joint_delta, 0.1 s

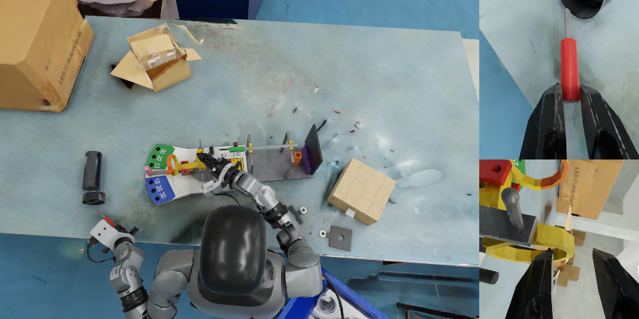R joints -42 -3 30 4 -72 -18 24, 321 134 133, 51 84 -17, -4 22 97, 30. L joints 36 16 55 -43 -79 50 40, 104 379 39, 50 57 -65, 81 -58 11, 13. Camera -30 9 983, 38 1 -92, 8 -100 2

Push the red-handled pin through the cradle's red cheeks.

R485512505533493503486501 L589470539470383525321487
